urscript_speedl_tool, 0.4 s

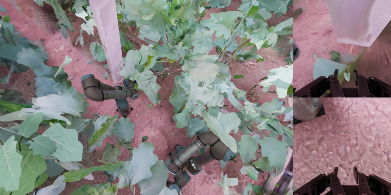R 201 1670 -171, -1 100 1, 53 2 -85, 42. L -209 1685 831, -47 86 20, 46 5 88, 41. Camera 1758, 0 92 38, 100 0 0

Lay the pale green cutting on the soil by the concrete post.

speedl(in_tool([0.000, 0.000, 0.000, 0.00, 0.00, 0.00]), a=5) # right
rq_move(134) # right
speedl(in_tool([-0.178, -0.047, -0.076, 0.11, -0.44, 1.20]), a=5) # left
rq_move(81) # left
